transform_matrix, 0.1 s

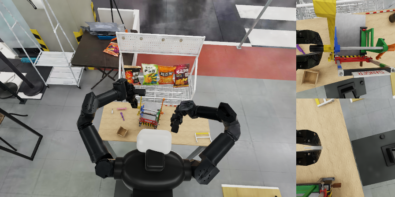R 375 -190 149, -5 0 -100, 28 96 -1, 8. L 514 120 223, -10 -25 -96, -98 21 4, 18. Camera -125 42 1408, 52 -1 -85, 2 -100 3
right matrix: -0.959 0.278 -0.049 0.375 0.278 0.961 0.002 -0.190 0.047 -0.011 -0.999 0.149; gripper: 0.008
left matrix: -0.192 -0.977 -0.096 0.514 -0.946 0.210 -0.246 0.120 0.260 0.044 -0.965 0.223; gripper: 0.018

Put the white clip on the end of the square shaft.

right matrix: -0.969 0.244 -0.038 0.387 0.244 0.970 0.015 -0.150 0.041 0.006 -0.999 0.189; gripper: 0.000
left matrix: -0.192 -0.977 -0.095 0.514 -0.946 0.210 -0.245 0.120 0.260 0.043 -0.965 0.223; gripper: 0.000
